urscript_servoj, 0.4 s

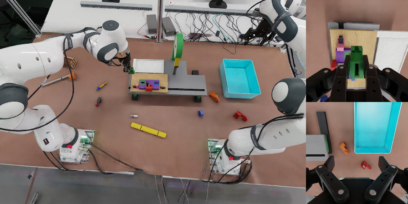R joints 0 2 -5 -93 0 91 -5, 549 -569 427, -8 -1 -100, 3 -100 0, 87. L joints -53 -6 12 -124 0 125 -136, 416 161 306, 10 -9 -99, 99 9 9, 23. Camera -163 -22 1113, 41 2 -91, 7 -100 1
servoj([0.0043, 0.0359, -0.0788, -1.6271, -0.0074, 1.5960, -0.0852]) # right
rq_move(0) # right
servoj([-0.9223, -0.1047, 0.2163, -2.1563, 0.0068, 2.1792, -2.3700]) # left
rq_move(188) # left

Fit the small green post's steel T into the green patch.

servoj([-0.9597, 0.1692, 0.1724, -1.9447, -0.0433, 2.1081, -2.3753]) # left
rq_move(252) # left
